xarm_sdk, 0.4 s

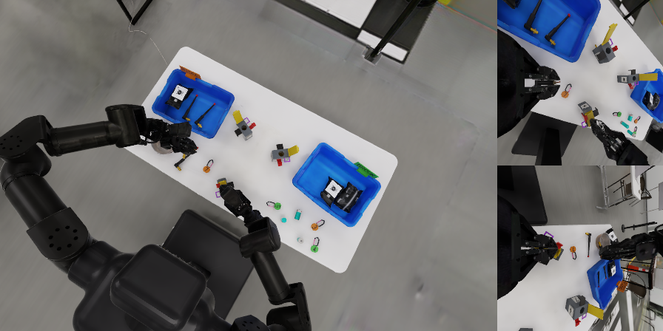R 312 60 92, 18 70 -70, 97 -23 1, 0. L 383 254 115, 12 -44 -89, -88 -46 10, 12. Camera 292 -82 1152, 15 9 -98, 52 -85 0
right.set_servo_cartesian([312.1, 59.8, 92.0, 179.1, -45.8, 77.1])
right.set_gripper_position(0)
left.set_servo_cartesian([383.1, 253.7, 115.0, 173.4, -26.2, -59.6])
left.set_gripper_position(101)

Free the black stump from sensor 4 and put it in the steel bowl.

right.set_servo_cartesian([310.1, 57.0, 87.1, 179.7, -45.0, 76.4])
left.set_servo_cartesian([378.8, 320.8, 106.3, 175.9, -34.6, -65.3])
left.set_gripper_position(0)
